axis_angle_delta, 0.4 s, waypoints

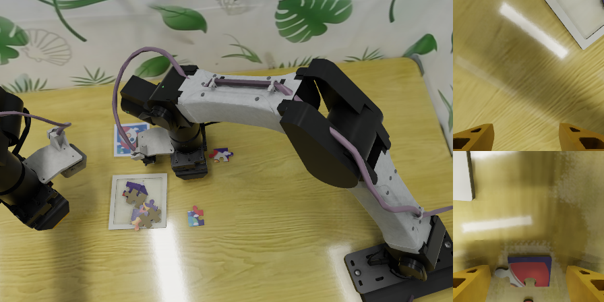R 304 4 13, 2 -3 -100, 99 -16 2, 55. L 247 265 111, -1 0 -100, -82 -57 1, 47. Camera -14 23 753, 38 -11 -92, -28 -96 0

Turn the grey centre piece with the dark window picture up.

right position: -3.1 -5.0 7.4; rotation: 0.10 -0.02 -0.99 25.5; gripper: 5.6
left position: -1.5 -4.9 -1.3; rotation: 0.53 -0.22 -0.82 5.0; gripper: 4.2
